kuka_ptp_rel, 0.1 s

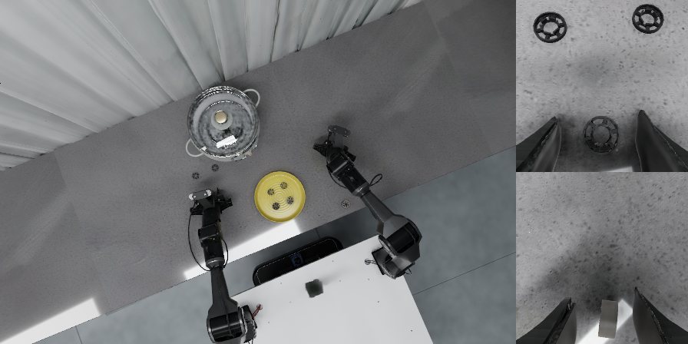R joints 11 116 -96 -21 62 66, 465 -253 32, 31 -25 -92, -64 -76 -1, 36. L joints -10 109 -75 -7 25 4, 475 217 13, 56 -9 -82, -16 -99 0, 49. Camera 416 59 1185, 6 -3 -100, -39 -92 0

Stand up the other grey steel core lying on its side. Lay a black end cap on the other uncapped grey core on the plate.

R: PTP_REL {A1 -0.02, A2 0.01, A3 0.01, A4 0.00, A5 -0.06, A6 -0.01}
R: GRIP(0.0)
L: PTP_REL {A1 0.01, A2 0.29, A3 0.08, A4 -0.24, A5 -0.12, A6 0.18}
L: GRIP(45.8)
